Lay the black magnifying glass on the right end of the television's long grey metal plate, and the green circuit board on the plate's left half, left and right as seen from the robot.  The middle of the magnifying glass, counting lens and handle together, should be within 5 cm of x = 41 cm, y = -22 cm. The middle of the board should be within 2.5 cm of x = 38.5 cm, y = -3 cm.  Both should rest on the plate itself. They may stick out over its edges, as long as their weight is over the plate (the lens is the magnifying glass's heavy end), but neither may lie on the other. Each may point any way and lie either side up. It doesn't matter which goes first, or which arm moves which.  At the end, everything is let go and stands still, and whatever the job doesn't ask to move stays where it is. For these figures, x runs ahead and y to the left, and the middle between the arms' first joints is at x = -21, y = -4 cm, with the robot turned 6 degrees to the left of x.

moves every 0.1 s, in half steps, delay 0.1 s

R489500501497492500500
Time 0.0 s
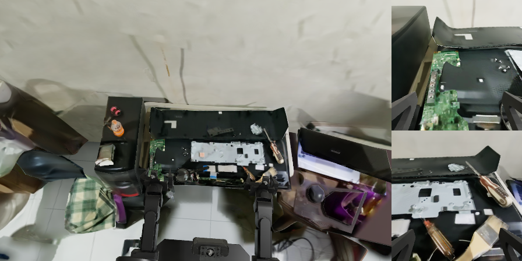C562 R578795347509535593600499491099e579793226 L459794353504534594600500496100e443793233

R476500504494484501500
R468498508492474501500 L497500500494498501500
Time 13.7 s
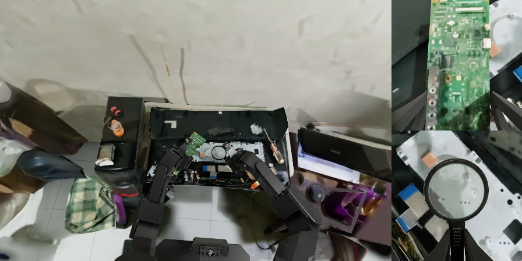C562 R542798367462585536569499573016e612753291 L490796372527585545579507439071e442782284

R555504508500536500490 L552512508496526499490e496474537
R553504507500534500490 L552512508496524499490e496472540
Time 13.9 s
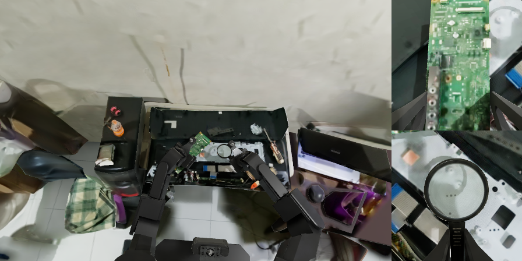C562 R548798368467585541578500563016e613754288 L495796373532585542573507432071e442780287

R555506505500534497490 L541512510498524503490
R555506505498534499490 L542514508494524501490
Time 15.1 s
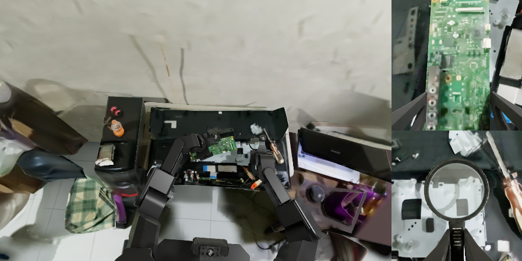C562 R579801376503583555600499497016e613762281 L522796380549585520526508404071e450760311

R500544490493504499490 L528532500493510502490
R498528496 L530544498494514501490
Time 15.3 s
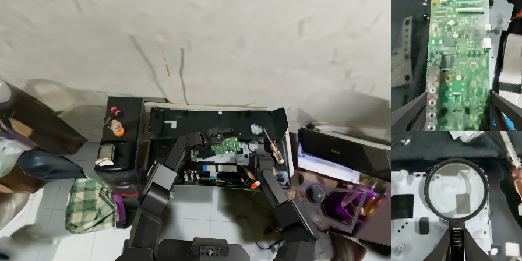C562 R579807375503584554600499496016e612763280 L524797381550585518521508403071e453756314

R497526495 L527538496493510502490
R495526493 L518532494494504501490
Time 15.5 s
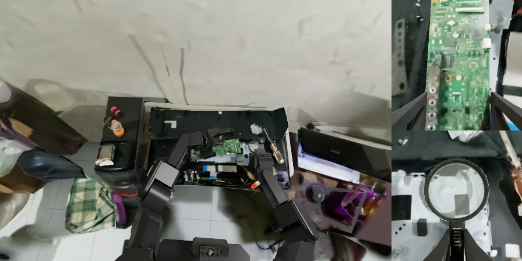C562 R580807375503584554600499496016e611763280 L527800381550585515516508402071e455754316

R495526493 L509536492
R495528493 L507536491
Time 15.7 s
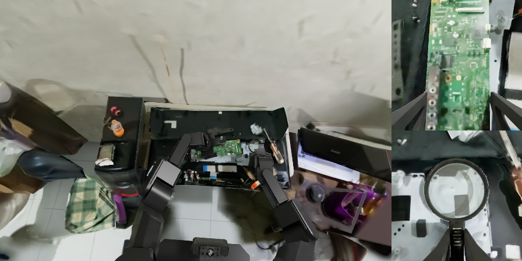C562 R580807376504584554600498496016e611764281 L527802381551585514515507401071e456752317

R495528491 L510528490
R495526491 L513516493
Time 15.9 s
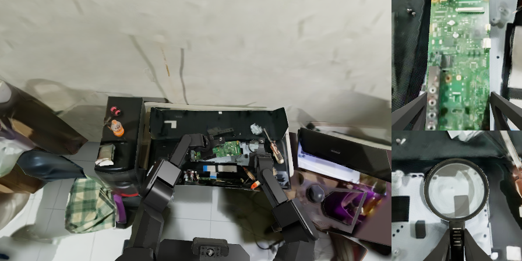C562 R580808376504584554600498496016e611764281 L527805381550585514515507401071e456752317

R495524491 L513514493
R493522492 L512516494
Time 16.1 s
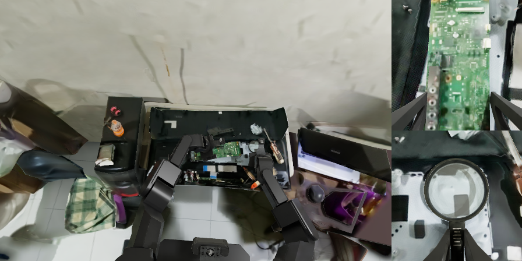C562 R580808376504584554600498496016e611764280 L527807381550585513515507401071e456752317

R493520492 L512514494
R493520492 L512514494
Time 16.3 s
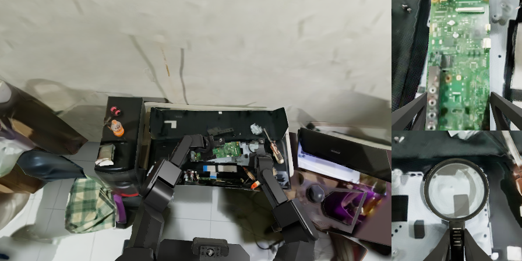C562 R580809376504584554600498496016e611764280 L527808381550585513515507401071e457752317

R493520492 L515510494
R493520492 L513512493
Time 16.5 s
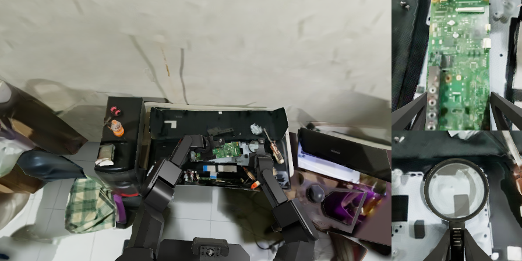C562 R580809376504584554600498496016e611764280 L527808381550585513515507401071e457752318

R493520492 L512514492
R496516492 L511512493
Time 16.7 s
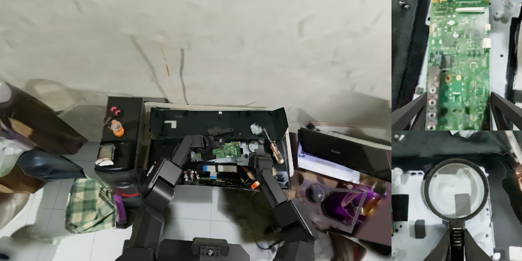C562 R579809375503584553600499496016e611764280 L527809381550585513515507401071e457751318

R499510494 L511510493e506492505
R499510494 L511510493
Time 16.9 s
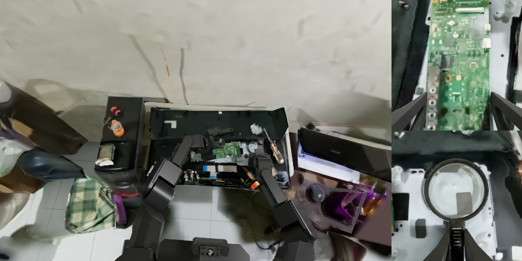C562 R579810375503585553600499496016e610764280 L527809381551585514515507401071e457751318

R499510494 L506510492
R499510494 L504508495
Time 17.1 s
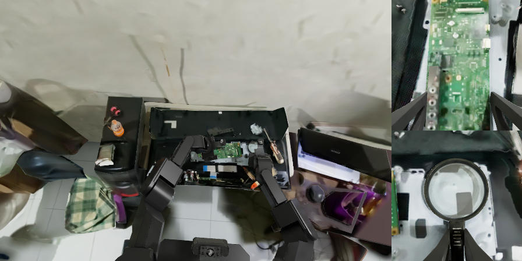C562 R579810375503585553600499496016e610764280 L528809381551585513514506401071e458750318

R501510496 L502508494
R499510494 L502508494
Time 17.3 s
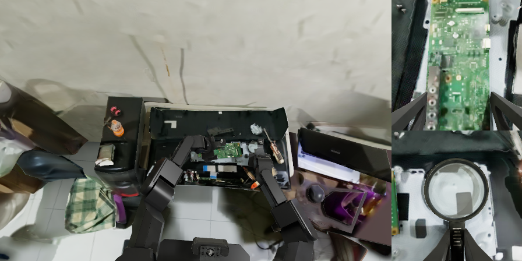C562 R579810375503585553600499496016e610765280 L528809381551585513514506401071e458750318

R501510496 L504508495
R501510496 L505508494
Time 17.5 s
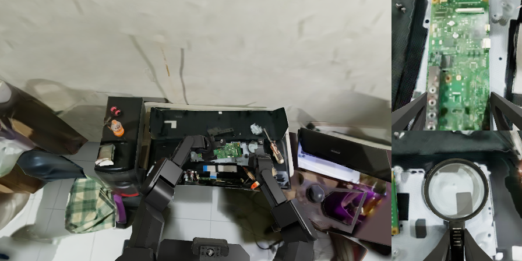C562 R579810375503585553600499496016e610765280 L528809381551585513514506401071e458750318

R499510494 L505508494
R499510494 L505508494
R501510496 L505508494
R501510496 L505508494
R499510494497500500525 L505508494497500500526
R499510494497500500525 L505508494497500500526
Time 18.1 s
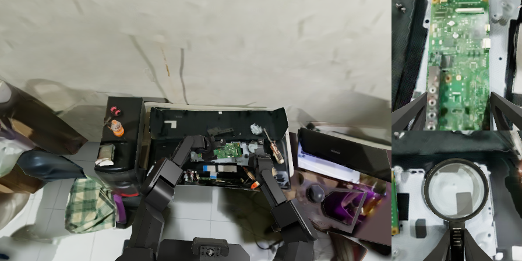C562 R579810375503585553600499496017e610765280 L528809381551585513514506401072e458750318

R498510496497498500521 L505508494497500500523
R497508498 L505508494497500500505
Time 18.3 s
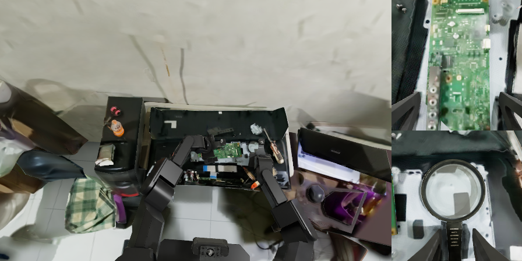C562 R580810375503585553600499495037e610765280 L528809381551585513514507401094e458750318

R497506498 L504508495
R498508496 L502510494
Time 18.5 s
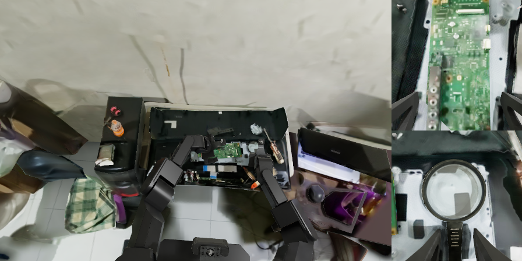C562 R580810375503585553600499496038e610765280 L528809381551585513514507401096e458750319

R498506496 L502510494
R498490486 L492494491
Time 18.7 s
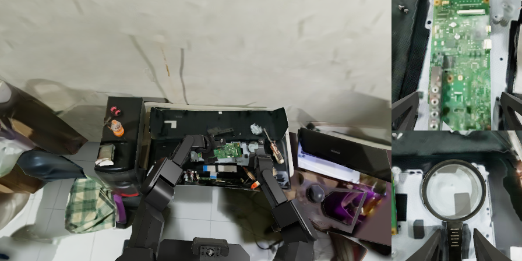C562 R580810375503585553600499496038e610765280 L528809381551585513515507401096e458750319

R496472476 L483476486
R494442459 L472446488
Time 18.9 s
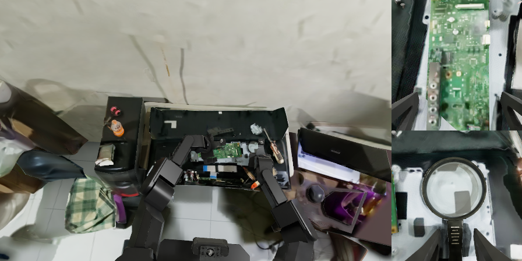C562 R579810374502586551600500495039e611765280 L527807380548587512514506401096e456750318

R502410456505498497500 L458434482
R504392457510498497500 L454424484
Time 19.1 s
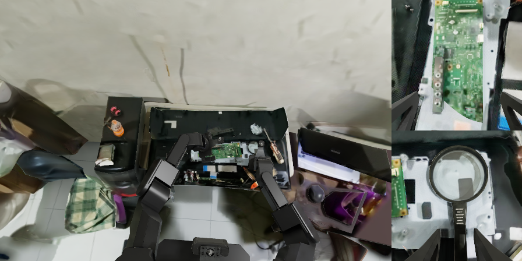C562 R578805369503587549600500495039e613764278 L523801379548587512514505401096e452752317

R493394454508496499500 L460422483
R492434471506494499500 L480456489
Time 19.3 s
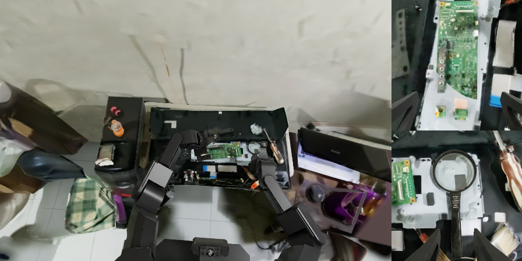C562 R578796364503587550600499494039e616762276 L518792378548587512514505401096e447754315

R498468493507494498500 L498494493
R503488500 L503514490
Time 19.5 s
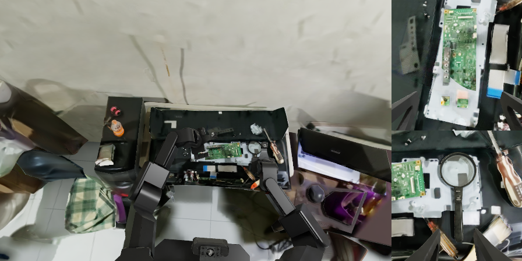C562 R577791362502586551600500496039e618761275 L516787378550586513514507401096e445754314

R507492498 L503518490
R508490499 L503518490
R506490499 L503516490
R507490501 L503516490
R507490501 L505516491
R507490501 L505516491
R507490501 L503516490
R507490501 L503516490
R506490499 L505516491
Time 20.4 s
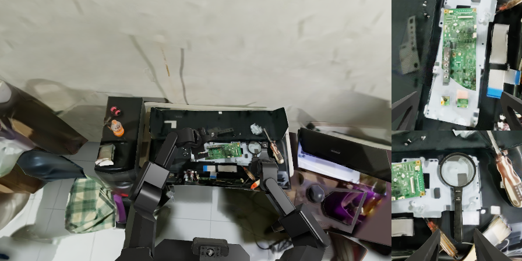C562 R578791362503586551600499496039e619761275 L516787378550586513514507401096e445754314

R502492501 L505516491
R502494501 L505516491
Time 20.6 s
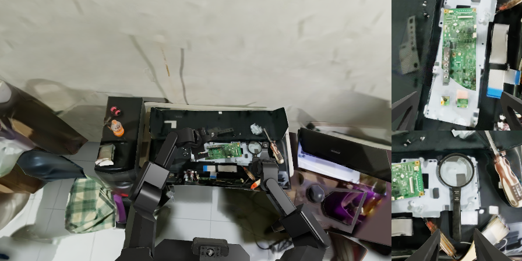C562 R578791362503586552600499496039e619761274 L516787378550586513514507401096e445754314

R502496501 L505516491
R502496501 L503516490
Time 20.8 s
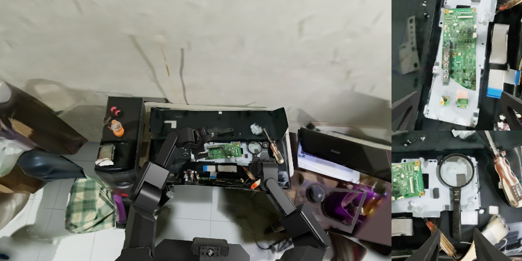C562 R578791362503586552600499496039e619761274 L516787378550586513514507401096e445754314

R502496501 L501512493
R502496501 L502506497
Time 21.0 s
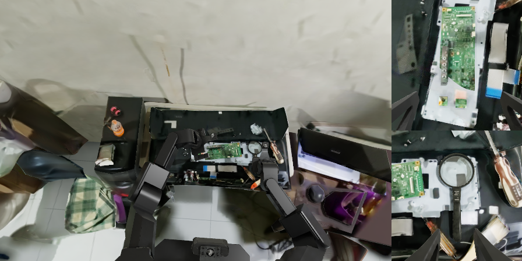C562 R578791362503586552600499496039e619761274 L516788377549586513514506401096e445755314

R502496501 L504502498
R502496501 L501502498
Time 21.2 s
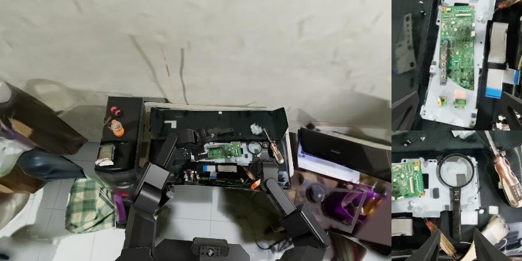C562 R578791361503586552600499496039e619761274 L516788377549586512514506401096e445755314

hold
hold
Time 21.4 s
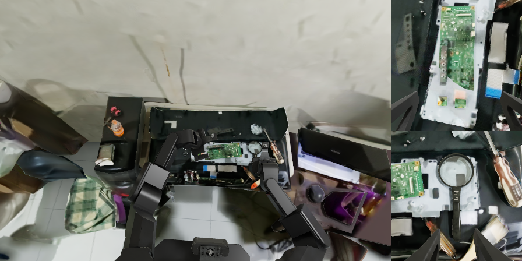C562 R578790361503585552600499496039e619761274 L516788377549586512514506401096e445755314

hold
hold
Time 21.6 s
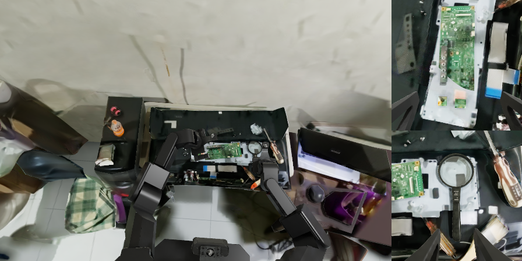C562 R578790361503585552600499496039e619761274 L516788377549586512514506401096e445755314

hold
hold
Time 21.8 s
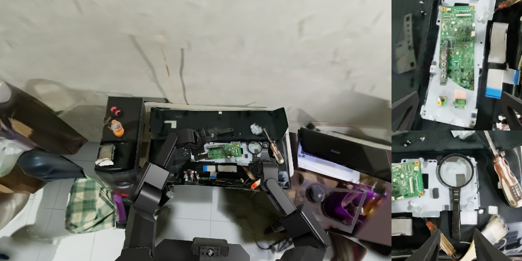C562 R578790361503585552600499496039e619761274 L516788377550586513514506401096e445755314

hold
hold
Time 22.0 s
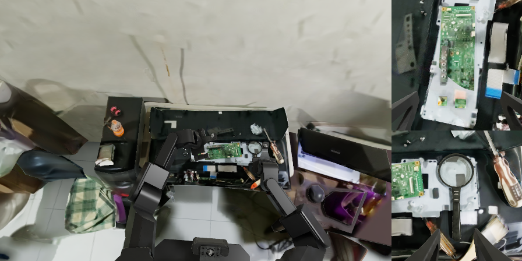C562 R578790361503585552600499496039e619761274 L516788377550586513514506401096e445755314

hold
hold
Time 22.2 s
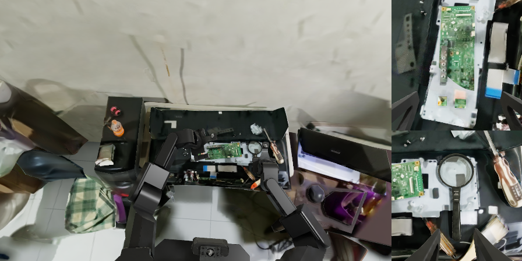C562 R578790361503585552600499496039e619761274 L516789377550586512514506401096e445755314

done
